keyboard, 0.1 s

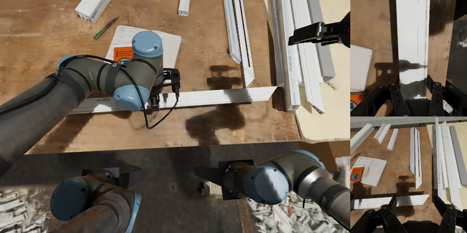R 355 333 309, -2 87 50, 100 1 3, 87. L -60 634 254, 1 99 -11, 9 -11 -99, 63. Camera 728, 3 96 29, 100 -3 0

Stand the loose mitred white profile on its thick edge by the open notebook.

L> a2 r14 w15 k3 x40
